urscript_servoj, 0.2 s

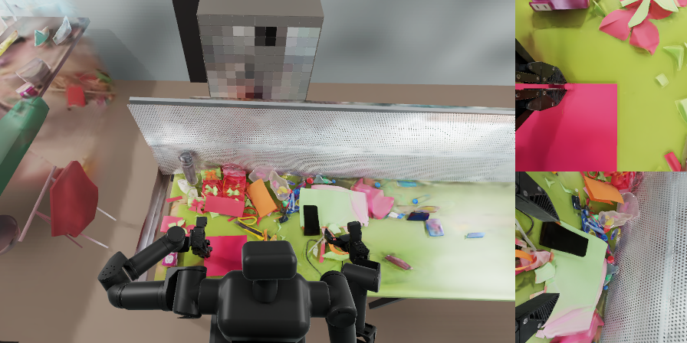R joints 26 -13 -32 -155 -3 72 42, 369 -345 173, 78 19 -60, 25 -97 2, 108. L joints -7 70 -32 -124 136 42 75, 249 275 19, 1 0 -100, 8 -100 0, 9. Camera -136 32 1398, 54 0 -84, 4 -100 2
servoj([0.4545, -0.2248, -0.5647, -2.7060, -0.0493, 1.2539, 0.7301]) # right
rq_move(0) # right
servoj([-0.1136, 1.2259, -0.5602, -2.1555, 2.3726, 0.7379, 1.3052]) # left
rq_move(235) # left

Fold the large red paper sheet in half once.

servoj([-0.1313, 1.2546, -0.5466, -2.2024, 2.4412, 0.7169, 1.3493]) # left
rq_move(255) # left
